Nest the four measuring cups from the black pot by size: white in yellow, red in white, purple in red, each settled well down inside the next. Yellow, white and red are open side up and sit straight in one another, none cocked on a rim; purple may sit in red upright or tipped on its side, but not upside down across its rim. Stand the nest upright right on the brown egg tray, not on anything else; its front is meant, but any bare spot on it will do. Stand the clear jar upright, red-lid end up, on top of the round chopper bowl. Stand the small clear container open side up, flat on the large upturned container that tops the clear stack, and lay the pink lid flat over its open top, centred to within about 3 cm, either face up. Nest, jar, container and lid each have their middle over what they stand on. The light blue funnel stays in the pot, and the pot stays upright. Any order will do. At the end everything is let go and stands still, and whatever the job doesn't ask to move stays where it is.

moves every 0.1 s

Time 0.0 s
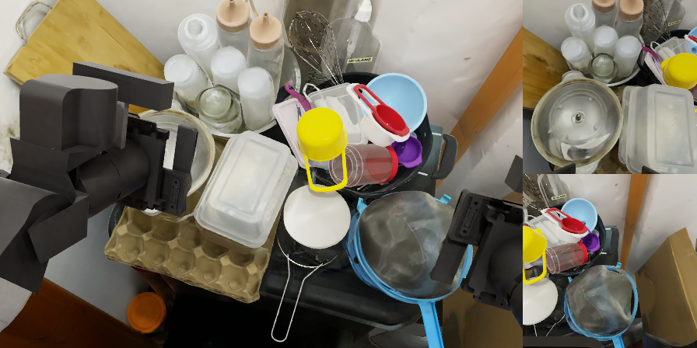C559 R561613291522566572596499471073 L464613317520566572596502472073

R497501507499498499460
R494502514499497498460
R485506530497493495460
R478511543496490492482
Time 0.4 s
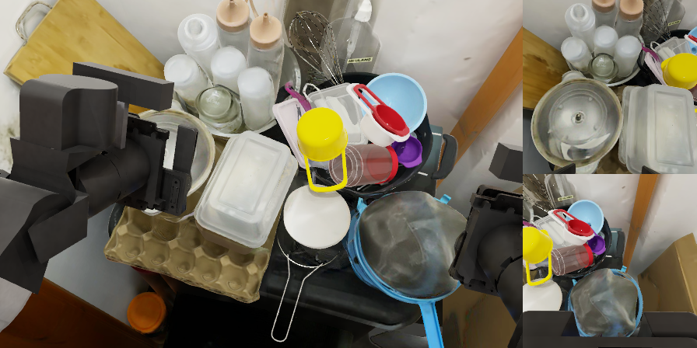C559 R557613296520566572597497476018 L464613317520566572596502472073

R471516550495488490500
R469518551496489489500
R466518550497489488500
R463518549498490487500
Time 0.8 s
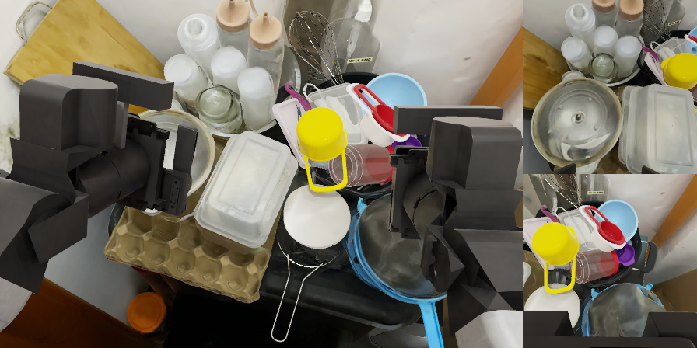C559 R544619312515569571599487492021 L464613317520566572596502472073

R460520546499490487500
R459523542499490488500
R471527535500493490500
R483529530500496492500
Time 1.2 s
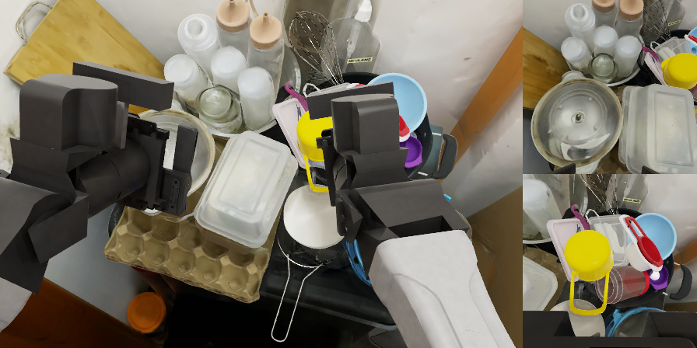C559 R531627324512568572597478505021 L464613317520566572596502472073

R497528522500500494500
R502526518501501496500
R504520513
R503517509
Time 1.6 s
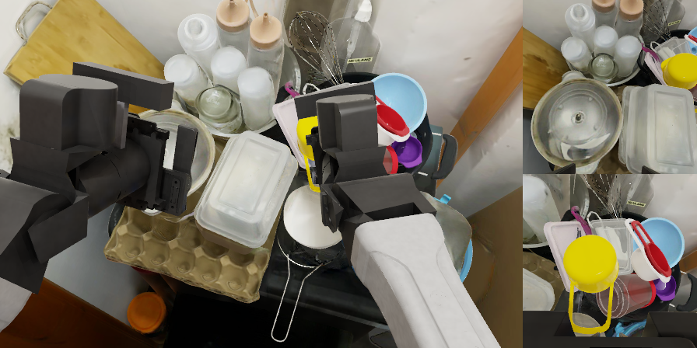C559 R530631329514566574597475504021 L464613317520566572596502472073

R503517503
R503519500497500498500
R503520497495500498500
R503520496495501498500
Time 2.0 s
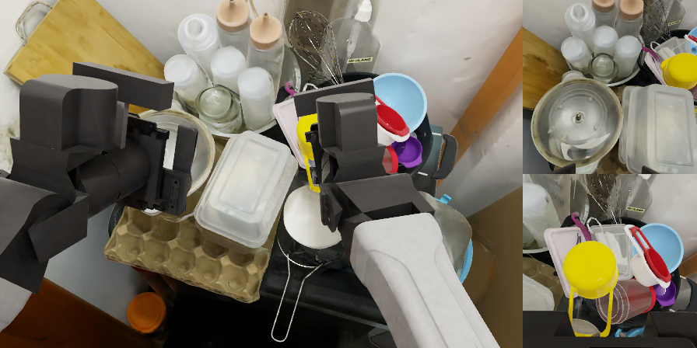C559 R530631331514564575597475504021 L464613317520566572596502472073

R502520496495501498500
R502519496495501498500
R502517496495501499500
R502511497497500499500
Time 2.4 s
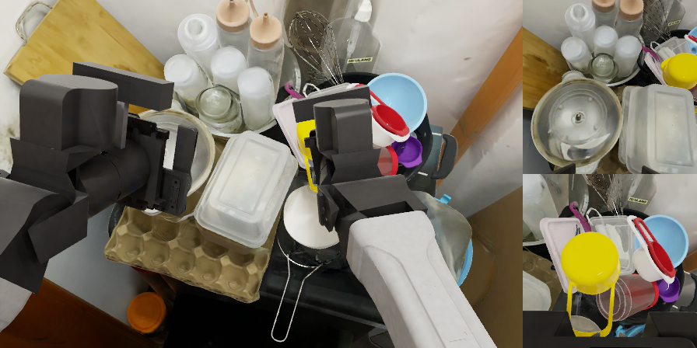C559 R530635330515567573596474504021 L464613317520566572596502472073

R501504498
hold
R500498500
R500498500
R500498500
R500498500
R500498500
R500498500
R500498500
R500498500
R500498500
R500498500
R499497500
R499497500
R500497500
R500497500
R500497500
R501501504
R502505508501501501500
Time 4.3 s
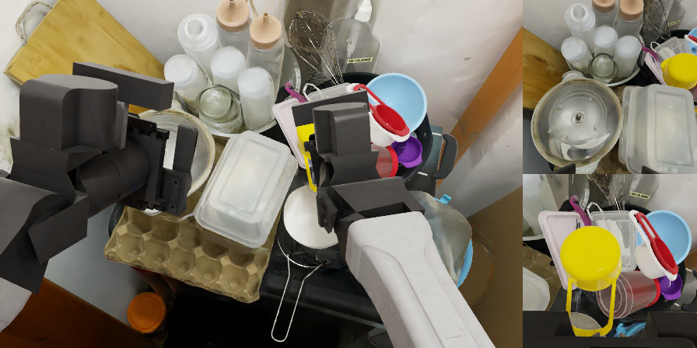C559 R530636330515568572596473505021 L464613317520566572596502472073

R503511513
R504516516500502501500
R505520517
R504518513
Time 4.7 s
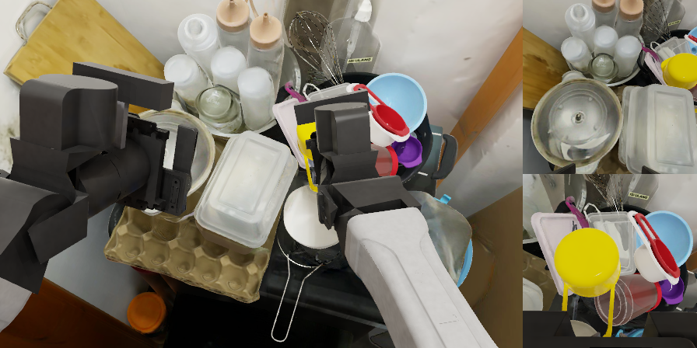C559 R531640332516567572596473504021 L464613317520566572596502472073

R503513513
R502507515
R501507516
R501509516
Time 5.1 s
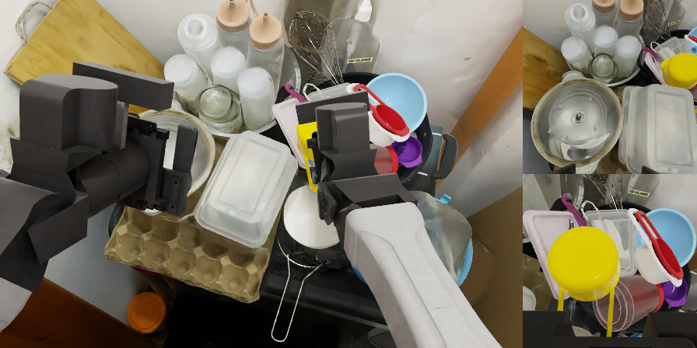C559 R532641334516567572596473503021 L464613317520566572596502472073

R501510513
R501510513
R501509513
R501507513
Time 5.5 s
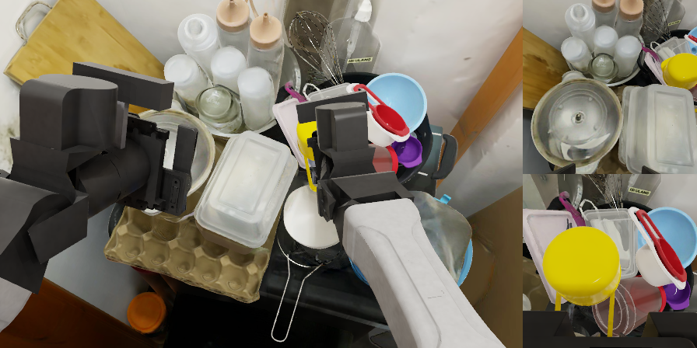C559 R532643336517567572596473503021 L464613317520566572596502472073

R501506511
R500505509
R500505508
R500505508
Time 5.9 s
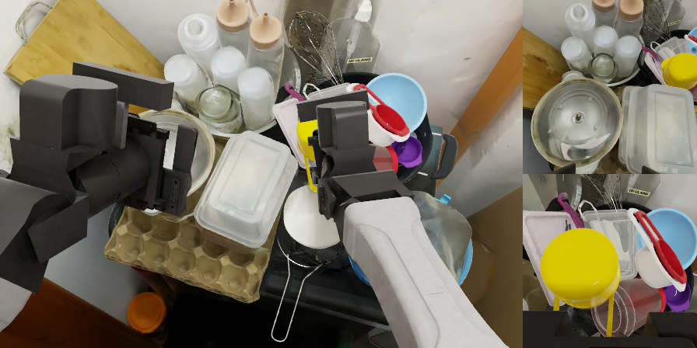C559 R532643337517567572596474502021 L464613317520566572596502472073

R499505508
R500505506
R500504502
R500502501
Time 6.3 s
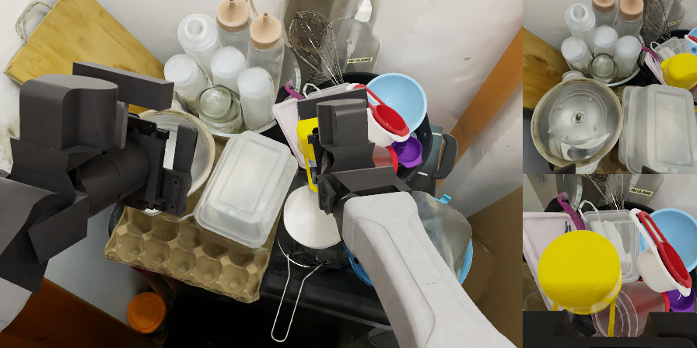C559 R532644338516568572597474503021 L464613317520566572596502472073

hold
hold
hold
hold
R500500500500500500479
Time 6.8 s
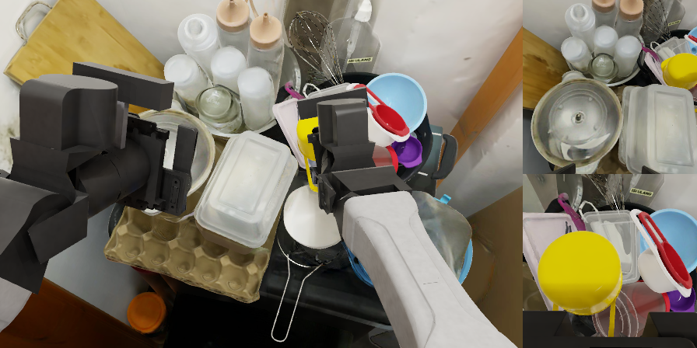C559 R532644338516567572597474503014 L464613317520566572596502472073

R500500500500500500479
R500500500500500500493
hold
hold
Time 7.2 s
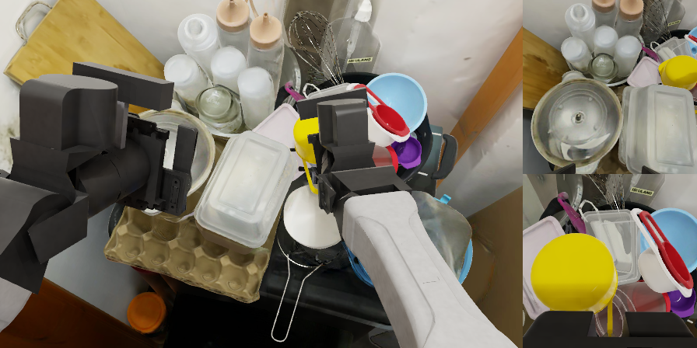C559 R532645338515568572597474503002 L464613317520566572596502472073

hold
hold
hold
hold
